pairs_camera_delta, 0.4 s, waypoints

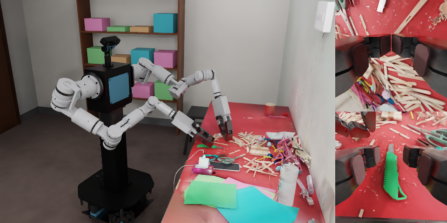R 274 191 1891, 81 58 -1, -24 32 -92, 62. L 389 185 1935, 21 96 -16, -20 21 96, 14. Base. Camera 866, 0 -94 -34

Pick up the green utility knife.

R: position x=-1 y=+4 z=+1 rotation rx=-0.6 ry=+0.2 rz=+0.5 grip=-1 | L: position x=-1 y=+2 z=-3 rotation rx=+0.1 ry=+0.0 rz=+0.0 grip=-1 | base forward=+0 left=+0 turn_left=+0.0
